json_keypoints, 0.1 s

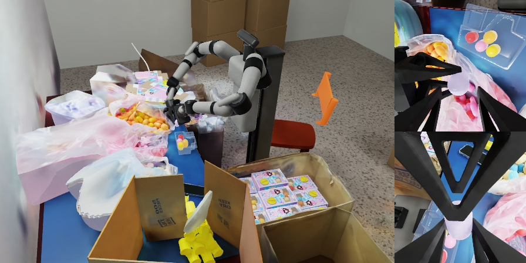R 364 -89 192, -6 78 -63, 100 8 1, 32. L 359 -58 222, 4 -57 -82, -6 82 -57, 48. Camera 856 1552 1296, -29 -77 -56, -94 35 0
{"right": {"points": [371.1, -182.3, 267.2, 338.3, -91.1, 191.7, 390.5, -86.9, 192.4]}, "left": {"points": [354.3, 9.7, 320.2, 356.7, -30.6, 202.2, 360.8, -86.3, 240.8]}}

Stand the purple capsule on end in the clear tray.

{"right": {"points": [368.9, -177.4, 274.0, 340.0, -86.2, 197.9, 386.0, -82.8, 198.6]}, "left": {"points": [354.3, 9.7, 320.1, 356.7, -30.3, 201.9, 360.8, -86.4, 240.8]}}
